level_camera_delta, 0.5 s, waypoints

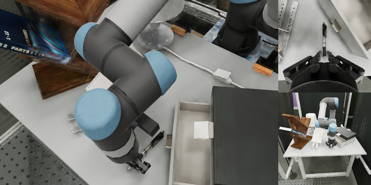R -59 654 288, 12 98 13, 73 0 -68, 25. Camera 675, -5 79 61, 100 7 0

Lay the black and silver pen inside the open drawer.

R498486499500500500475
